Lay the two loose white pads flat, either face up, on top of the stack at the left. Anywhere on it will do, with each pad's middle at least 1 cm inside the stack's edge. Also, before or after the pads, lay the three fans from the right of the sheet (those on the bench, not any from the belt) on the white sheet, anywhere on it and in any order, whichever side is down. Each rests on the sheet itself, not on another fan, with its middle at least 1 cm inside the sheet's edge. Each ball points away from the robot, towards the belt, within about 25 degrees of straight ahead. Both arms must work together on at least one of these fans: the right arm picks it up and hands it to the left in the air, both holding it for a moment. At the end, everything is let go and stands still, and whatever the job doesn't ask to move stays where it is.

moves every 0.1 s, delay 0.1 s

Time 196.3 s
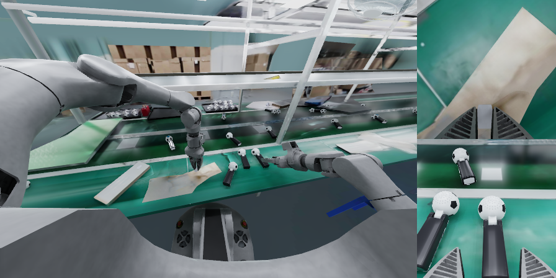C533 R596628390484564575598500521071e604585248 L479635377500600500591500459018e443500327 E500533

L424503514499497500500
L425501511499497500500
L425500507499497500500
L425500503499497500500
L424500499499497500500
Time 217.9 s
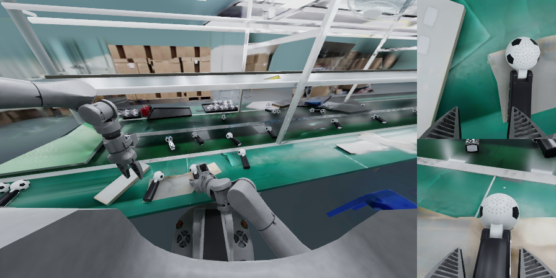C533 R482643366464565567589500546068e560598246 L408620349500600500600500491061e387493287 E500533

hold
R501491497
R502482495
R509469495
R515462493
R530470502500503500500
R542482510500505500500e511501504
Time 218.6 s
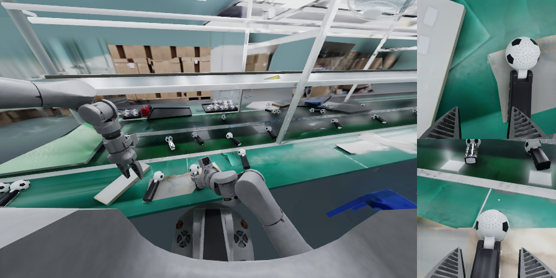C533 R487630365465564568589500546068e559598246 L408620349500600500600500491061e387493287 E500533

R553494517500507500500e522501506
R562500522500507499500
R563501524500507499505
R560501523500507499505
R560501522500507499500
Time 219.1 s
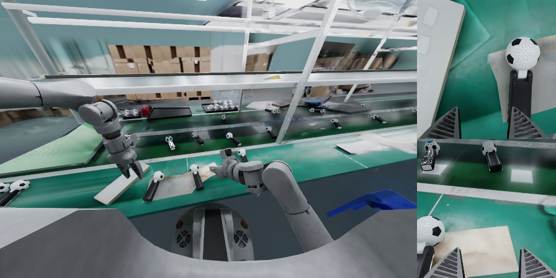C533 R515626375473564572594500534071e568598249 L408620349500600500600500491061e387493287 E500533

R560502522500507500500e533495508
R561503523500507500500e536493509
R566502526500508499500
R560500524500507499500
R554500523500507499500
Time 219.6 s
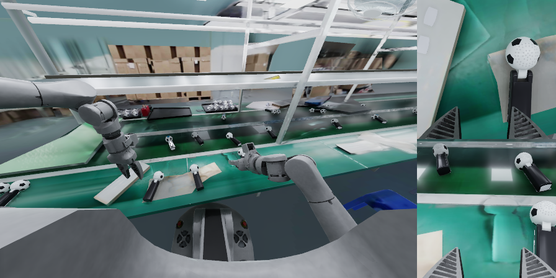C533 R545627387483564575597500522072e581596253 L408620349500600500600500491061e387493287 E500533

R544502520500505500500e529490508
R536503518e532488506
R532503515
R522503511
R513501506
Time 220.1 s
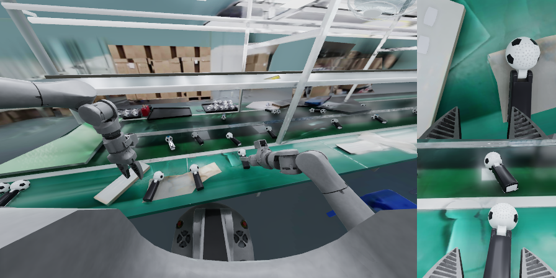C533 R562629395486565575598501517072e592592257 L408620349500600500600500491061e387493287 E500533

R508499504
R504499502
R504499502
R504499501
R504499501
R503499501
hold
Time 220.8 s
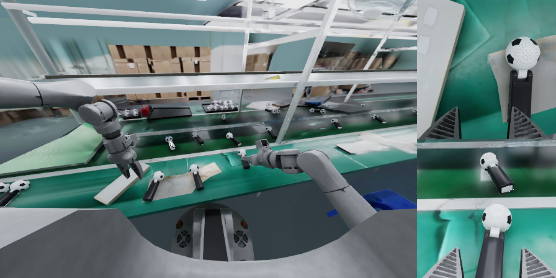C533 R564629396487564575599501517072e593591257 L408620349500600500600500491061e387493287 E500533

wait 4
R500508505
R499515511
R497521515
R498522517
R498521515
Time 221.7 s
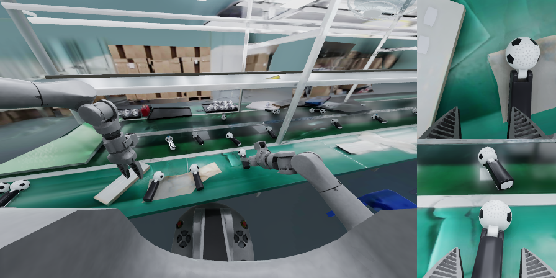C533 R565635400487565575599500517072e593591259 L408620349500600500600500491061e387493287 E500533

R497519513
R497515510
R497512508
R497506505501500500460
R497501502500500500460
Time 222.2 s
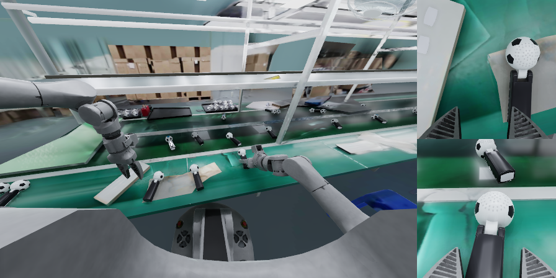C533 R565643405487564576599500517063e592591261 L408620349500600500600500491061e387493287 E500533

R498501500500500500460
R497501499500500500460
R497501499500500500460
R497501499500500500460
R497501499
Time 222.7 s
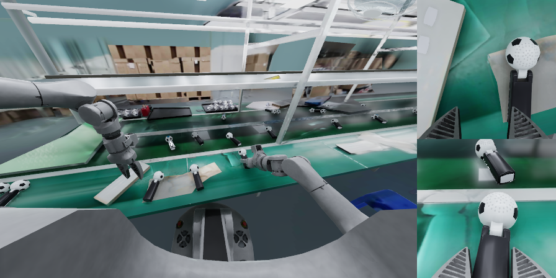C533 R565643405488564576599500516049e591591261 L408620349500600500600500491061e387493287 E500533

R498501499
R498501499
R498501499
R498501499
R498501499
R498501499
R498501499
R497490499
R497480498
R486472493500498500490
R473470488500496500490
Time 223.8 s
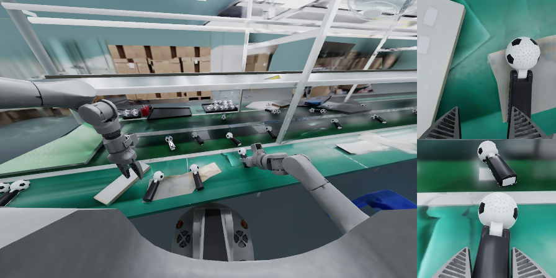C533 R563639404488564576599499517049e591591261 L408620349500600500600500491061e387493287 E500533

R454481479500494501490
R444490474500493500490
R435499467499491500490
R435499468500491501490
R437499468500492501490
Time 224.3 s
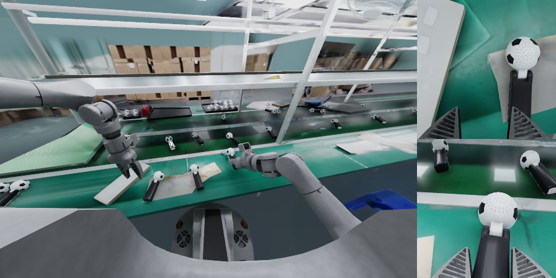C533 R537633392479564574596499528049e585594259 L408620349500600500600500491061e387493287 E500533

R439498469500493500490
R444498472500493500490
R448498474500493500490e490502499
R460504480500495500490e497501500
R467506487501496500490
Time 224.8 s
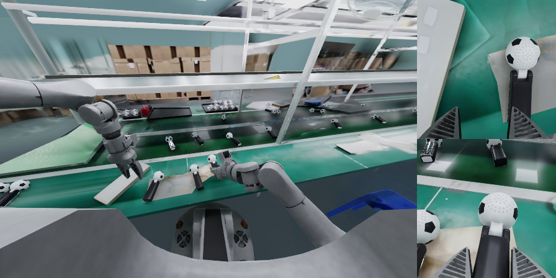C533 R508634377469565570591500541049e578596255 L408620349500600500600500491061e387493287 E500533

R485515496
R497521501
R503519503
R502516501
R502508501
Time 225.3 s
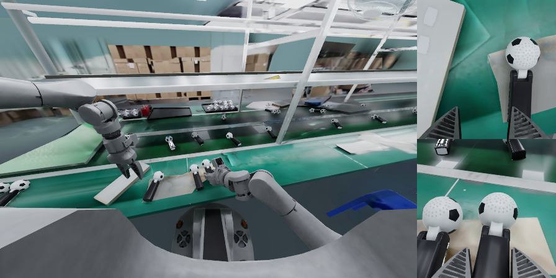C533 R501641375467564569590499543049e578596253 L408620349500600500600500491061e387493287 E500533

R502503501
R502500501
R502500501
R502501501
R502501501
R502500501
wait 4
R501500501500500500522
R501500500500500500522
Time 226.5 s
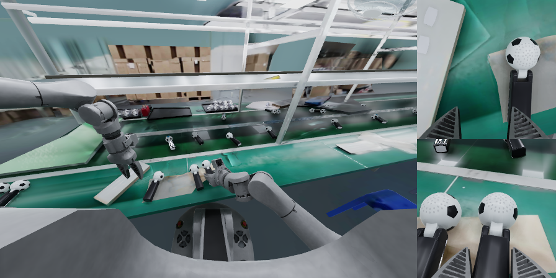C533 R501643375467564569590499543049e579596253 L408620349500600500600500491061e387493287 E500533

R500500500500500500521
hold
hold
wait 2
R501490497
R502479495
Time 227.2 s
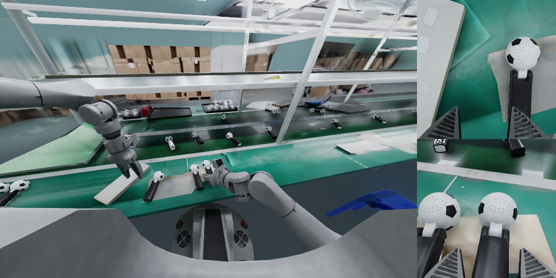C533 R502642375468564570590499543069e579596253 L408620349500600500600500491061e387493287 E500533

R509464490
R517455488
R533462492
R545473496e537489503
R546484498e548484503
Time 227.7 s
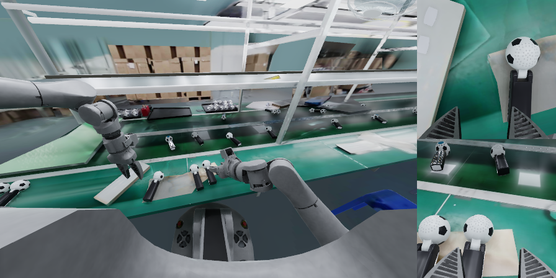C533 R513624373467564570591500542069e581595254 L408620349500600500600500491061e387493287 E500533

R543488501
R529493500
R518496498
R506498497e520489500
R500499497e515491501
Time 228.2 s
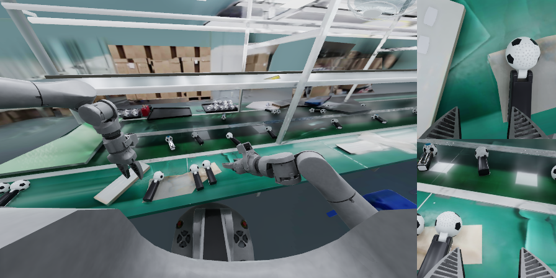C533 R530619374468564570591499542069e596590254 L408620349500600500600500491061e387493287 E500533

hold
hold
R498500499
R497500499
R498500499
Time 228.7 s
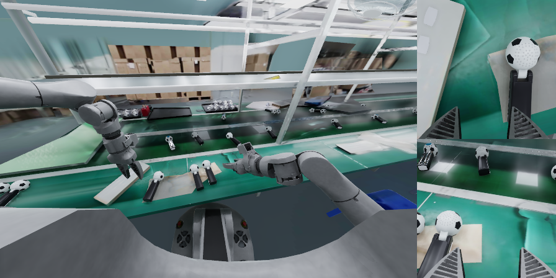C533 R530619373468564570590499543069e600588254 L408620349500600500600500491061e387493287 E500533

hold
hold
hold
hold
hold
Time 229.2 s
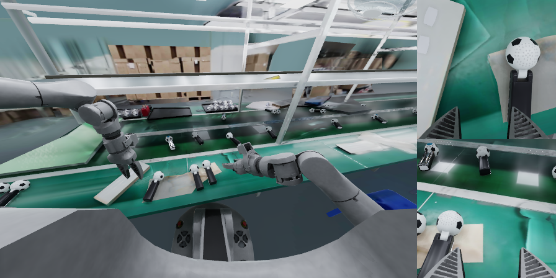C533 R530619373468564569590499543069e600588254 L408620349500600500600500491061e387493287 E500533

hold
hold
hold
hold
hold
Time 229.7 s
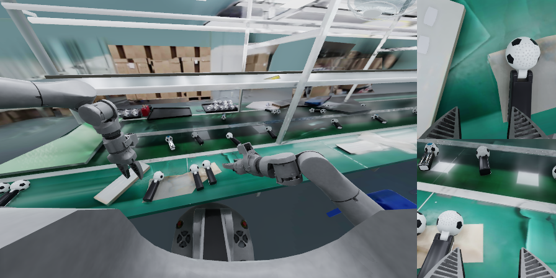C533 R530619373468564569590499543069e600588254 L408620349500600500600500491061e387493287 E500533

hold
hold
hold
hold
hold
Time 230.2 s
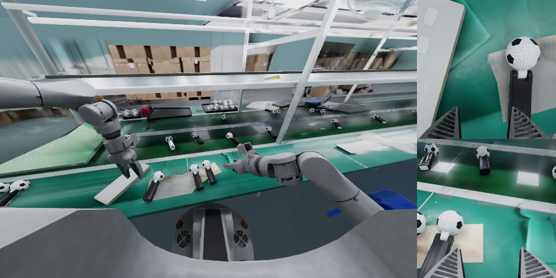C533 R530619373468564569590499543069e600588254 L408620349500600500600500491061e387493287 E500533

done
